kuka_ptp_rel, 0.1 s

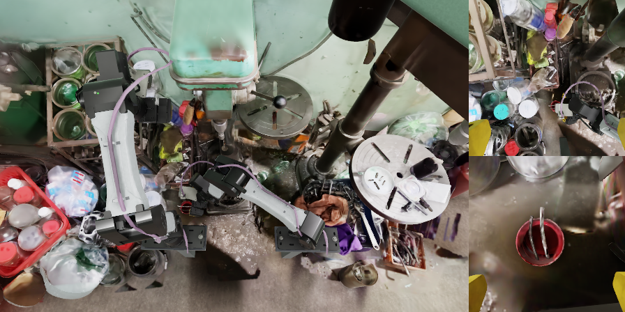R joints 59 171 85 26 -15 -26, 214 214 110, 4 56 -83, 100 -3 3, 94. L joints 13 76 99 -82 6 12, 276 269 704, 51 2 -86, 1 -100 -2, 94. Camera -157 28 1288, 46 0 -89, 1 -100 1

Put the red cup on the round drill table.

R: PTP_REL {A1 -0.16, A2 0.58, A3 1.01, A4 -0.55, A5 -0.23, A6 -0.34}
